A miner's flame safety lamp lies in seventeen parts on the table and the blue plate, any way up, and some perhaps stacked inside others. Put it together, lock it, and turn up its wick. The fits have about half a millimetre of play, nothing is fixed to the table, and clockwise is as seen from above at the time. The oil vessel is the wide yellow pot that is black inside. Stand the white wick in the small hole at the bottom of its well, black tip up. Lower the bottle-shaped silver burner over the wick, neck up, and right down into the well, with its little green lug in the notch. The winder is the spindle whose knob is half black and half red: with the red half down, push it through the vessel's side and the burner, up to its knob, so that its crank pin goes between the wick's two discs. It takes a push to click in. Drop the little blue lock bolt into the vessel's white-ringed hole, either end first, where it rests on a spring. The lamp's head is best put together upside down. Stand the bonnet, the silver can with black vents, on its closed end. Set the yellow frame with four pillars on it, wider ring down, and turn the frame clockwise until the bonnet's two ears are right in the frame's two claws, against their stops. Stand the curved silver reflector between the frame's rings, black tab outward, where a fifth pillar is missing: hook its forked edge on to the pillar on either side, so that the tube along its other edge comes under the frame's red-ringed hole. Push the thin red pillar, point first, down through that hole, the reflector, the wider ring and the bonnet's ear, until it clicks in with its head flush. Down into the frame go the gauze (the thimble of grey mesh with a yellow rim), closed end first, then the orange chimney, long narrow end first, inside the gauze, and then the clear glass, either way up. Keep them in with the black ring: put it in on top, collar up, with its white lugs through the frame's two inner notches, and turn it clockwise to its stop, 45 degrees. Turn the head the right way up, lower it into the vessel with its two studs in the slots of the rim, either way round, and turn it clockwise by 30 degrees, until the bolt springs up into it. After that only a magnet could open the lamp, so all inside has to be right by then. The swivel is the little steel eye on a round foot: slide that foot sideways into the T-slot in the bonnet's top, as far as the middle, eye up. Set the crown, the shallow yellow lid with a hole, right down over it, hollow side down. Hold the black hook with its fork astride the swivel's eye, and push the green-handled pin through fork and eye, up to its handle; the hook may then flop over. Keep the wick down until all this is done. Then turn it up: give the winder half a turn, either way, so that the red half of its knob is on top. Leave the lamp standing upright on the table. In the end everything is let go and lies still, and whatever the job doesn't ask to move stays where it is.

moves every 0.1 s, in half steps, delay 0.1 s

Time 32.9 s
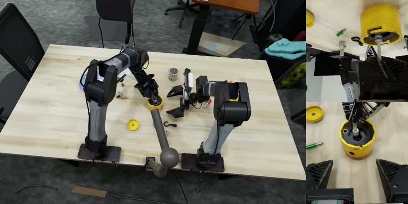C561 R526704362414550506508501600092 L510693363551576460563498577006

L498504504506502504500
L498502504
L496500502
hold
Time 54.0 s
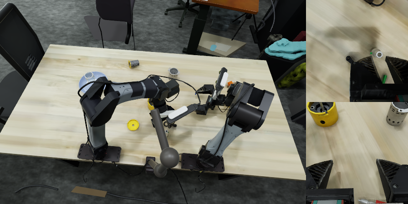C561 R562699367421550536542501591092 L524699320527587458413503450029

L500520496498496506500
L500520498
L500524496
L498526496498498504500
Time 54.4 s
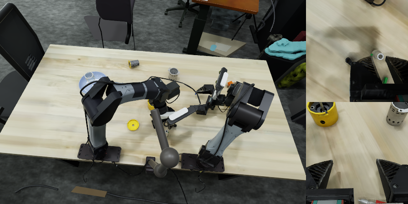C561 R562699367421550536542501591092 L524701320526587458413502450029

L496520498
L496514498
L498508500
L498508500
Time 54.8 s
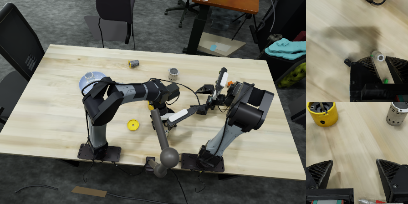C561 R562699367421550536542501591092 L524703319526587457413502450029

L498508500
L498508500
L498506500
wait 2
L500502500500500502495
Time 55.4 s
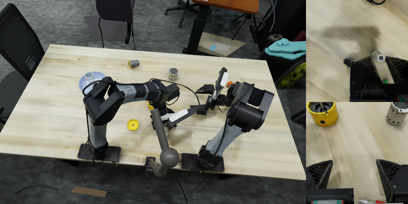C561 R562699367421550536542501591092 L524704319525587457414500450029

L500502500500500502495
L500500500500500500490
L500498502502500500490
L500498502502500500490
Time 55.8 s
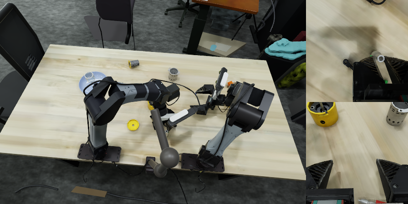C561 R562699367421550536542501591092 L524704319525587457414500450019

L500498502502500500492
L500498502502500500493
L500498502502500500495
L500498502502500500495
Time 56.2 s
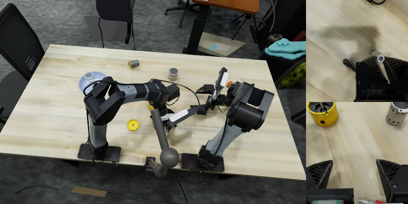C561 R562699367421550536542501591092 L524704319525587457414499450014

L500498502502500500505
hold
hold
hold
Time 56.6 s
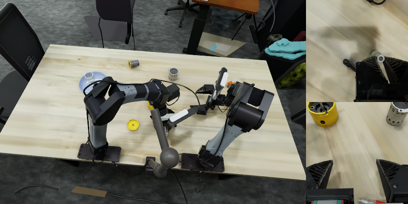C561 R562699367421550536542501591092 L524704319525587457414500450014

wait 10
L511476513503498492500
L520452525505496484500
L516428529505488484500
R500500502 L512408527501480484500
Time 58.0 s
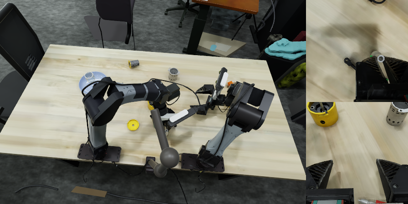C561 R562699367421550536542501591092 L524702320526587459414502449014

L498426526495466490500
L488452525492456495500
L482468529490448499500
L478476532490444501500
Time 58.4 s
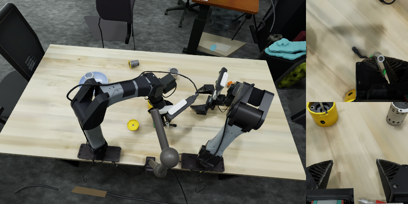C561 R562699367421550536542501591092 L524692325537587467423508436014

L482472533490442499500
L484470533488442497500
R471500490504498504500 L488474525488450497500
R442500480505496508500 L489480519488458499500
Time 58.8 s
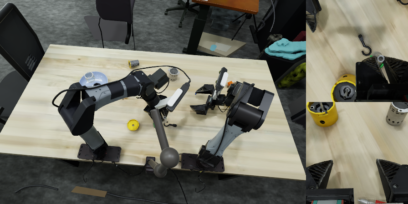C561 R562699368422550536542500591092 L521687331546586478444509418014

R415496464503496514500 L489486515488466499500
R419484466501496514500 L491490513490474499500
R421482466499500516500 L491486517492470497500
R417490464499500518500 L492482521494464496500
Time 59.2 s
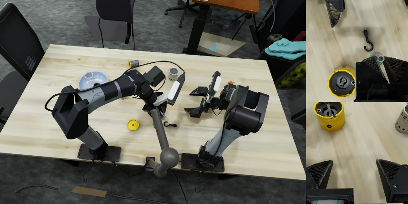C561 R553701365420548536540496592092 L520684334550585484459507409014

R413494458494500521500 L490480523494462496500
R413498456490502521500 L488476527492456497500
R413504456487504517500 L484476531490450497500
R410506453483504519500 L483474537490444495500
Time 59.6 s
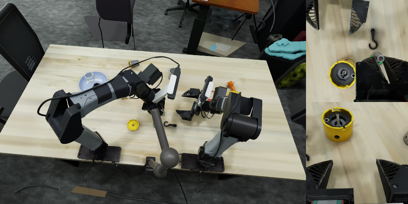C561 R541702362418542539538490592092 L519680338554584493477507403014

R414510452479504520500 L483474539490442495500
R425516465477508518500 L486484533490442495500
R434520479475510516500 L490492527488442495500
R461524483473510512500 L488504527488442497500
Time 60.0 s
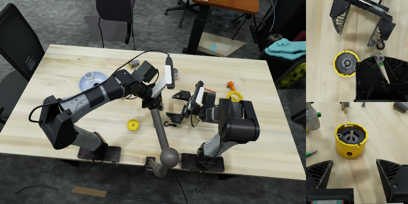C561 R528701359414533539537487592092 L517675344557582508504507400014

R483530481469510508500 L484508533488442497500
R495520484478508504500 L485514535490442497500
R495512486488504501500 L483514537492440497500
R495512486492502501500 L483528537490440501500
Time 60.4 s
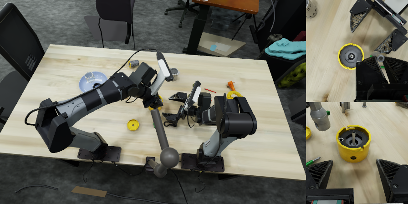C561 R525703359414533539541497591092 L516675349555580522533503406014

R495510484494502500500 L483540541486440503500
R497508488 L481540542488440503500
R497506492 L481538542488440503500
L487518545492440499500
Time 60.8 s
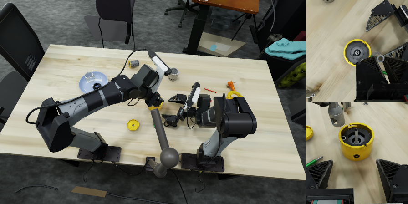C561 R524704357415534539542500591092 L514677355548581534558499419014

L494496555497440492500
L494494555499440492500
L494492555499440492500
L495504542500452494500
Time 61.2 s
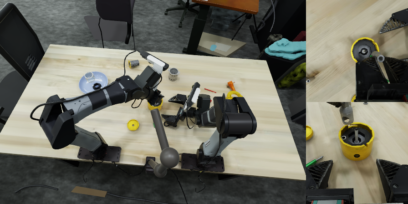C561 R524704357415535539542500591092 L512679360538582544579497439014

L494512531500466496500
L497518520500478498500
L497524514498486502500
L495532508496490504500
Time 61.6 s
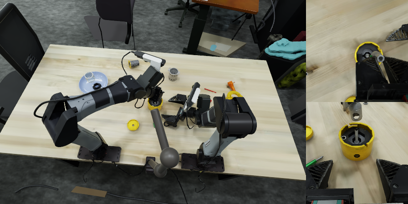C561 R524704357415535539542500591092 L511679364532580550588494453014

L492538505494492506500
L492538503494492506500
L492540503494492506500
L492536503496494506500
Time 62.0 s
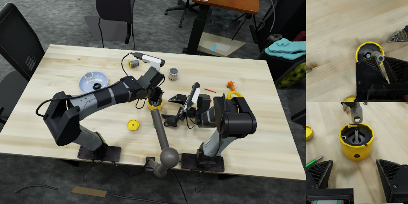C561 R524704357415535539542500591092 L511681365530581551590494457014

L494530502496496506500
L496524502498498506500
L496522502498500506500
L496522500498500506500
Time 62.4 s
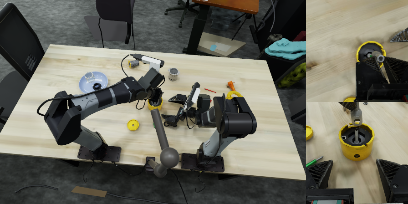C561 R524704357415535539542500591092 L510683365529581551591493458014

L496522500496500506500
L498518500
L498510500
hold
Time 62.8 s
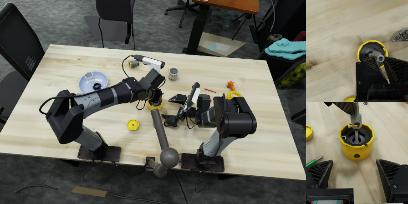C561 R524704357415535539542500591092 L510685365527582550591495459014

hold
hold
L500510500
L500520502498500504500
L502526502496500506500
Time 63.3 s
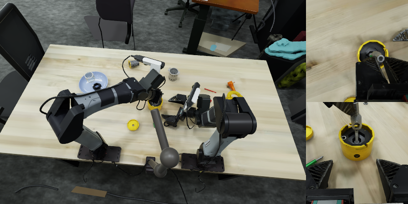C561 R524704357415535539542500591092 L510686365527582550591495459014

L502528502494500506500
L504516502
L506512504498500502500
L506510504
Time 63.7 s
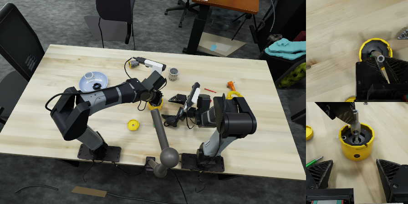C561 R524704357415535539542500591092 L509690365524585547591498459014

L506510504498500502500
L506512504
L506514504498500502500
L506512504498500502500
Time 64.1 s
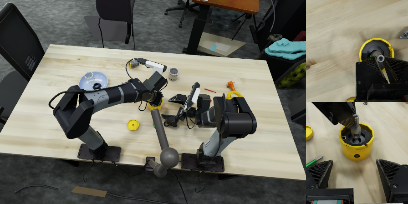C561 R524704357415535539542500591092 L510693365522586546591499459014

L504508502
L506502504
L506496504
L504496502
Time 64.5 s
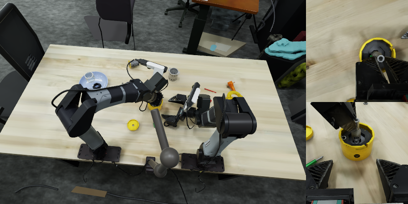C561 R524704357415535539542500591092 L510695365521587545591499459014

L504496502
L504496502
L504496502
L504496502
L504496502
L504496502
L502496504
L502496504
L502496502
L502496502
L502496502
L502496502
L502496502
L502496502
L502496502
L502496502
L502496502
L502496502
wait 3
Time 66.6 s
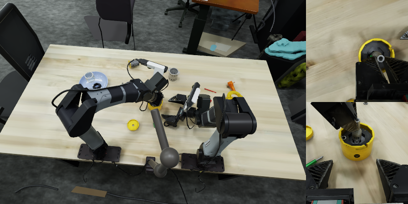C561 R524704357415535539542500591092 L510694366522586546591499459014

hold
L500502500
L500506502
L500506502
L498506500
L498506498
L498506498
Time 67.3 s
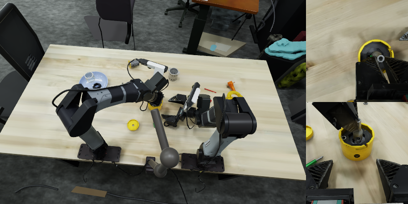C561 R524704357415535539542500591092 L511695366522586546591499459014

L498506498
L498506498
L498504498
L498504498
L498504498
L498504498
L498504498
L498502498
L498502498
L498504498
L498502498
L498502498
L498502498
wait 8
L496504498498502502500
L496504496
L496504496
L496504496
L496504496
L496504496
L496504496
L496504498
hold
hold
hold
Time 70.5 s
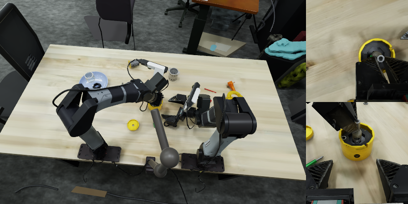C561 R524704357415534539542500591092 L510695366521586546591499458014

hold
L502504498498500502500
L500510498
L500514500496500502500
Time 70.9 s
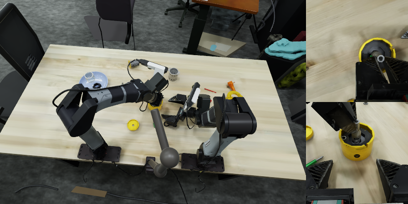C561 R524704357415534539542500591092 L510696365521587545591500458014

L500516500496498504500
L502514500
L502512502
L502512502
L502512502
L502512502
L502512502
L502512502
L500512502
L502498504500498498500
L504482504504498496500
L502480504504498494500
L502478504504498494500
L502478502504498496500
L502480502
L500478502
L500480500
L500480502
L500480502
L500480502
L500480502
L500480502
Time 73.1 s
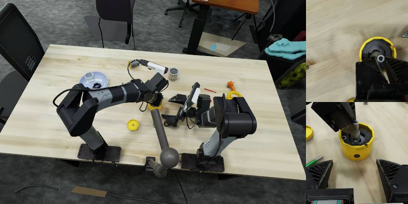C561 R524704357415534539542500591092 L510696365520587545591500458014

L500484502
L502490502
L500496502
hold
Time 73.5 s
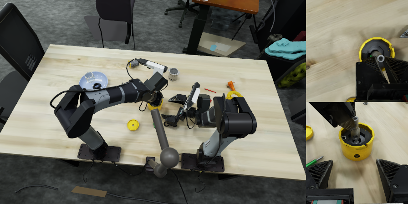C561 R524704357415534539542500591092 L510694365522586546591499458014

hold
L500506502498500502500
L502512502
L502512502
L504510504
L509508507500500500500
L509508507
L506508506
L506508506
L506508506
L506508506
L506508506
L504510506
L504508504
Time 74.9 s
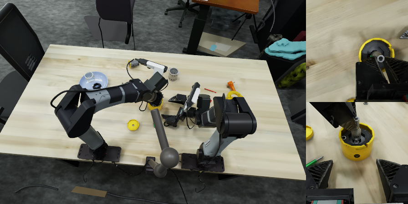C561 R524704357415534539542500591092 L510694365522586546591499459014

L502502504
L502498502
L502496502
L502496502
L502496502
L502496502
L502496502
L502496502
L502498502
L502496502
L502498502
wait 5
L500506500498500502500
L500510500
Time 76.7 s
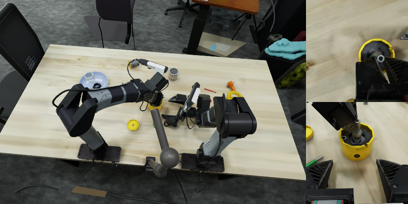C561 R524704357415534539542500591093 L510695366521586546591499459014

L498516498496500504500
L496518498496500504500
L498514498
L498512496
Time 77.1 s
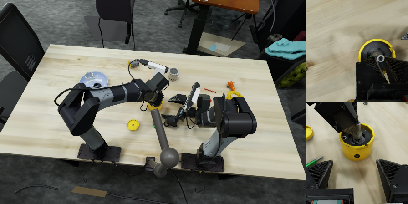C561 R524704357415534539542500591093 L511696366521587545591500459014

L496512496
L496512496
L496512496
L496512496
L496512496
L496512496
L498498496500500500500
L498484496502500496500
L496482496
L494480494
L496480494
L496480494
L496480494
L496480494
L496480494
L498484494
L498492494
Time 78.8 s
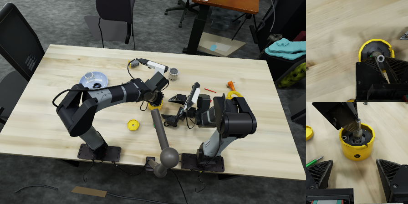C561 R524704357415534539542500591093 L511694366522586546591499459014

L498502494
L498504496
L498506496
L498504496
L498504496
L498504498
L498504498
L498504498
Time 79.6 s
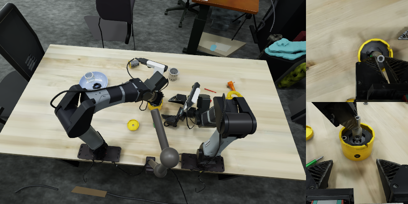C561 R524704357415534539542500591093 L511693365522586546591498458014

L498504498
L498504498
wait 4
L498506498500502502500
L494512496498502504500
L494516494
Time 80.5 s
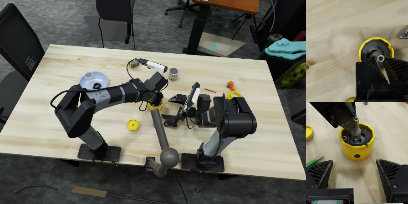C561 R524704357415534539542500591093 L510694365522586545591499458014

L496514496498502504500
L502508502502502502500
L507504508504502502500
L507502510506502502500
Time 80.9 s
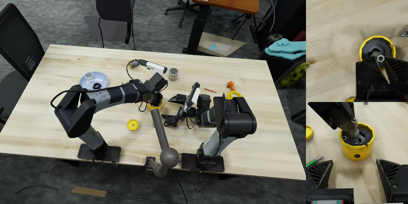C561 R524704357415534539542500591093 L509695365521587545591499458014

L507502510506502502500
L505504508506502502500
L502504506504502504500
L502504506504502504500
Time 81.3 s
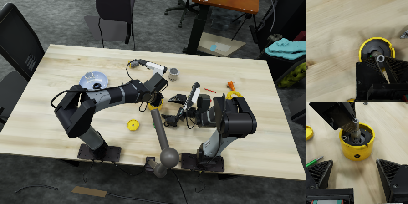C561 R524704357415534539542500591093 L510695365522586546591499458014

L503502508504502504500
L502502506
L502502504
L502504504
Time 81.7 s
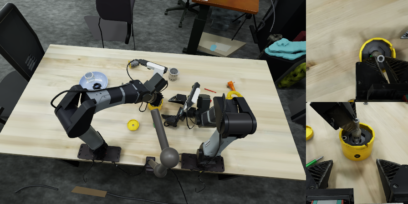C561 R524704357415534539542500591093 L510695365522586547591500458014

L502504502
hold
hold
hold
